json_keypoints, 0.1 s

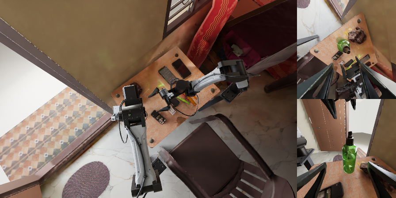R 283 107 142, 24 97 -6, 97 -24 0, 98. L 300 216 263, 21 -13 -97, 78 -57 24, 63. Camera 161 262 958, 19 -18 -96, -67 -74 0
{"right": {"points": [253.9, -8.9, 148.4, 225.6, 121.5, 142.0, 339.8, 93.2, 141.4]}, "left": {"points": [275.2, 231.3, 379.7, 333.0, 192.4, 273.5, 267.8, 239.7, 253.2]}}

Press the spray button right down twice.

{"right": {"points": [253.9, -8.9, 148.4, 225.3, 121.6, 142.1, 340.0, 93.2, 141.5]}, "left": {"points": [263.8, 240.7, 393.6, 341.9, 187.6, 300.7, 256.9, 249.8, 261.6]}}
